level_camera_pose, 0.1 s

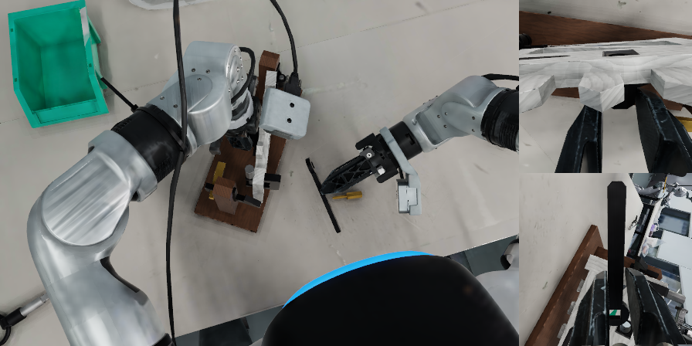R 94 595 153, -81 39 -43, -23 -90 -37, 12. L -19 571 218, 16 99 -3, -18 0 -98, 20. Camera 675, 0 96 28, 100 0 0
R524649288419539457477410463012 L495643304516599497482500402020

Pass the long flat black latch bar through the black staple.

R519646298405518474487402482000 L495643304516599497482500402000
